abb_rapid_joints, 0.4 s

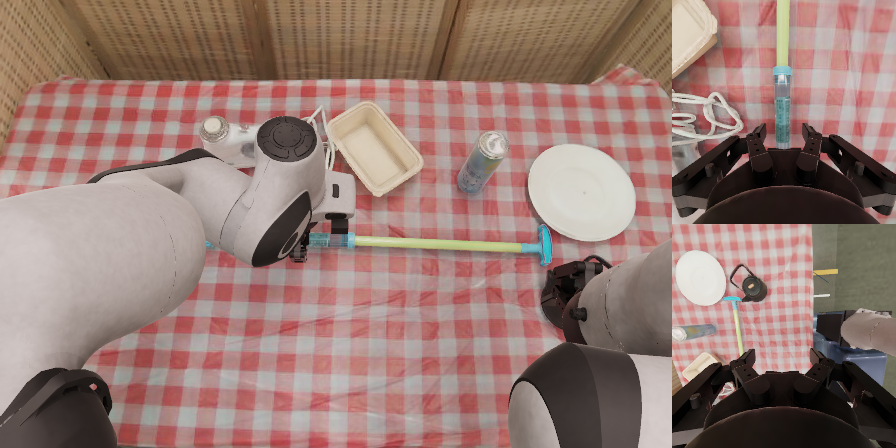R joints 0 -41 1 -152 -1 113 45, 337 -251 314, 2 -3 -100, -100 -2 -2, 85. L joints -9 25 -10 -125 8 149 15, 528 70 50, 0 0 -100, -100 -9 0, 57. Camera 240 -6 866, 36 2 -93, 10 -100 2
T_ROB_R: MoveAbsJ [0.0,-40.8,1.1,-152.5,-0.8,112.8,44.9], vmax, fine, tool0;
T_ROB_R: g_MoveTo 84.9;
T_ROB_L: MoveAbsJ [-8.6,24.6,-10.0,-125.2,8.0,148.8,15.3], vmax, fine, tool0;
T_ROB_L: g_MoveTo 56.9;

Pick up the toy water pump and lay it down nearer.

T_ROB_L: MoveAbsJ [-9.0,28.3,-9.3,-124.1,8.8,151.6,15.0], vmax, fine, tool0;
T_ROB_L: g_MoveTo 12.3;
